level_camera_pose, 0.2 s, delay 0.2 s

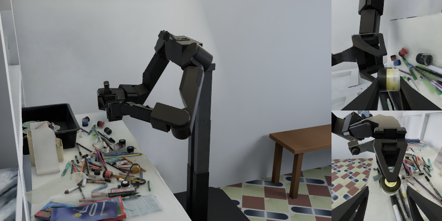R -278 651 1824, 33 16 -93, -94 3 -33, 60. L -272 655 1790, -30 34 89, 14 94 -31, 29. Base. Camera 806, 0 34 94, 100 0 0
R431663706533516407406503467060 L432664697470534589514594469029 B500500500

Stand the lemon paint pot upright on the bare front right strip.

R431663705533516407406503467060 L432663698470534589513594469018
